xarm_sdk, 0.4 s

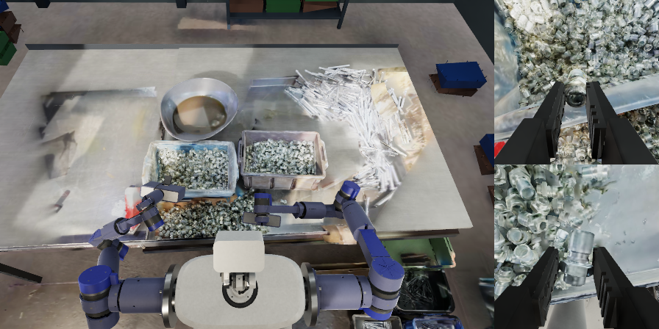R 344 -89 96, 35 -6 -93, -15 -99 0, 21. L 454 289 213, 63 -10 -77, -18 -98 -2, 13. Camera -125 -7 1334, 52 -2 -85, -2 -100 1
right.set_servo_cartesian([344.2, -89.0, 95.8, 179.7, -21.0, -8.2])
right.set_gripper_position(219)
left.set_servo_cartesian([453.9, 289.1, 212.6, -178.3, -39.9, -11.6])
left.set_gripper_position(137)

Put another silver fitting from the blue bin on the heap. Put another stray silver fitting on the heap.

right.set_servo_cartesian([345.4, 10.8, 95.1, 179.7, -23.3, -8.4])
right.set_gripper_position(0)
left.set_servo_cartesian([370.7, 305.6, 154.9, -182.3, -42.0, -10.9])
left.set_gripper_position(0)
